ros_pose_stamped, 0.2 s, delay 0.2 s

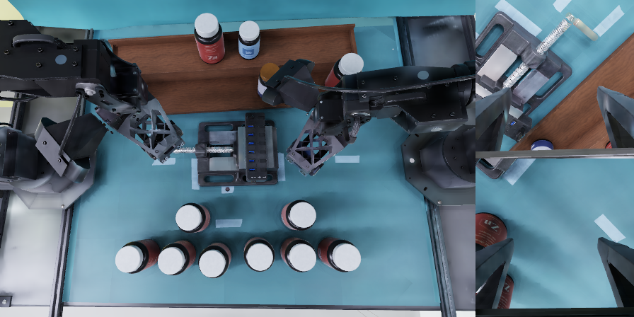R 6 -130 165, -1 -2 -100, 71 -70 1, 65. L 23 161 215, 0 1 -100, 73 68 0, 65. Camera -133 4 676, 22 3 -97, -1 -100 -3
right_pose: {position: {x: 0.0058, y: -0.1304, z: 0.1647}, orientation: {x: 0.922, y: 0.387, z: -0.010, w: 0.009}}
right_gripper: {position: 0.0649}
left_pose: {position: {x: 0.0226, y: 0.1613, z: 0.2146}, orientation: {x: -0.397, y: -0.918, z: -0.004, w: 0.003}}
left_gripper: {position: 0.0655}

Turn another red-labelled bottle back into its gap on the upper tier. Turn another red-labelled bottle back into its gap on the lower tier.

right_pose: {position: {x: -0.0441, y: -0.1019, z: 0.1678}, orientation: {x: 0.949, y: 0.316, z: -0.004, w: 0.006}}
right_gripper: {position: 0.0657}
left_pose: {position: {x: -0.0407, y: 0.1809, z: 0.2119}, orientation: {x: -0.471, y: -0.882, z: -0.008, w: 0.001}}
left_gripper: {position: 0.0664}
